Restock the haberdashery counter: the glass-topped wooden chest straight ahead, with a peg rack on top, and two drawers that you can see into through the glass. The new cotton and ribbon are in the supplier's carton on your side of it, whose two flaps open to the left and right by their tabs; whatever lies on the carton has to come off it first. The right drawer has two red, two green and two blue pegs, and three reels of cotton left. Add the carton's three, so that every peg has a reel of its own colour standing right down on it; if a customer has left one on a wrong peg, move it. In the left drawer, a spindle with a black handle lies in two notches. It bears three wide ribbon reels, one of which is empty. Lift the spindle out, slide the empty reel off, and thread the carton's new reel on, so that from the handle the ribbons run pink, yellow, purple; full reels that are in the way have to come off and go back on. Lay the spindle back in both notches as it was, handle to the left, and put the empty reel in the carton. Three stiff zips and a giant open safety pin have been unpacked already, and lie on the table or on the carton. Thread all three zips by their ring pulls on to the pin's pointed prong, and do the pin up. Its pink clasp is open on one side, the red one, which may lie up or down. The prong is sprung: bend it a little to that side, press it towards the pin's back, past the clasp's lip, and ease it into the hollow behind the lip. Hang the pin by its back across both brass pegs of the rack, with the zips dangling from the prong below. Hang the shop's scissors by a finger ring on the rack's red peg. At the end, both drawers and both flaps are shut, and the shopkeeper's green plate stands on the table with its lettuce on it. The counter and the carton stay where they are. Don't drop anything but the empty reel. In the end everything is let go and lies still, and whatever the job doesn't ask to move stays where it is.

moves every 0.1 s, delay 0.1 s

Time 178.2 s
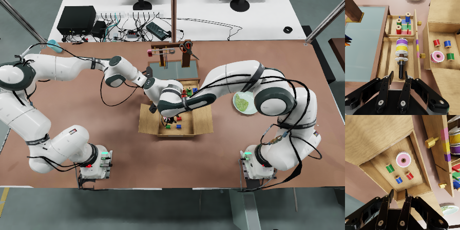C568 R501731332537592486540498592040e584622322 L459736388546589503508499400038e333632337

R494521492497473497500
R493523491497476497500
R493524490497479497500
R495524492497485498500
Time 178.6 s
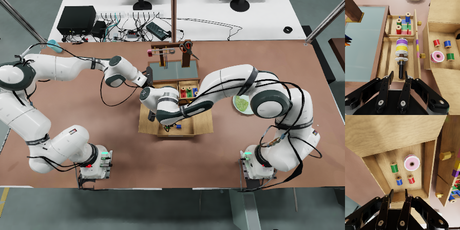C568 R499734330540591496515498599040e581624320 L459736388546589503508499400038e333632337

R498522495497491498500
R500520498498494499500
R500519500498495499500
R500519499498496500500
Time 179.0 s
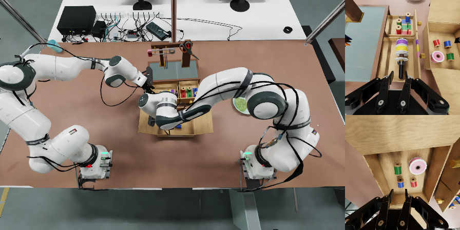C568 R499738328542591499506498600040e578626320 L459736388546589503508499400038e333632337

R501519499498497500500
R502520498498497500500
R502518499498497500500
R502516499499497500500
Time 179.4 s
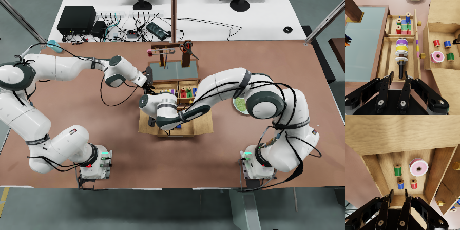C568 R499740328542591499505499600040e578627321 L459736388546589503508499400038e333632337

R502513500
R502512500
R502511500
R502511500
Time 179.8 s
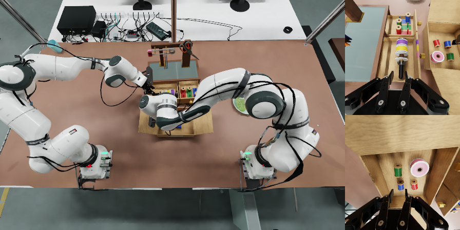C568 R499741328542591500504498600040e578628321 L459736388546589503508499400038e333632337

R502510500
R501508500
R500505500
hold
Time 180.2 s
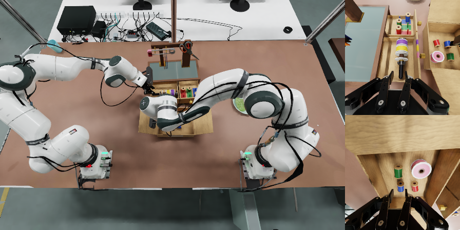C568 R500744327542591500503499600040e577628322 L459736388546589503508499400038e333632337

hold
R499497500
R499497500
R499497500
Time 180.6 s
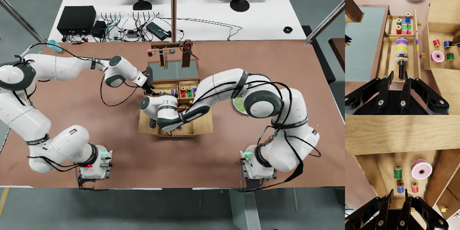C568 R500744328542591499503499600040e577629322 L459736388546589503508499400038e333632337

R500498500
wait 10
R501503502
R501508503500501499500
R505518502
